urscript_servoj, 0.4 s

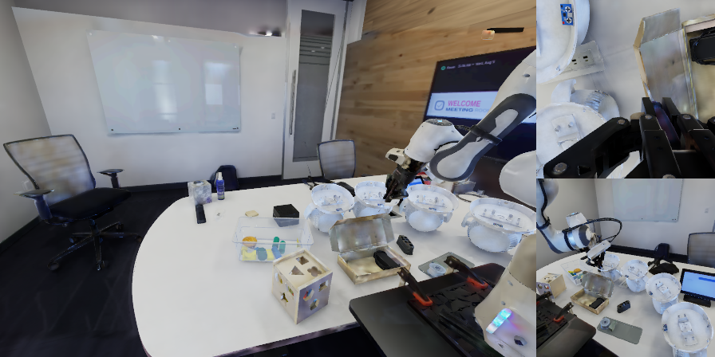R joints -94 18 71 -150 -61 171 -41, 479 -93 281, 35 -1 -94, -89 29 -34, 14. Camera -150 634 655, 89 -29 -35, -29 -96 3
servoj([-1.6453, 0.3084, 1.2374, -2.6225, -1.0696, 2.9818, -0.7195])
rq_move(215)

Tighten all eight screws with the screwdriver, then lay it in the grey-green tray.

servoj([-1.5704, 0.2694, 1.2100, -2.5996, -1.0759, 2.9783, -0.6451])
rq_move(255)
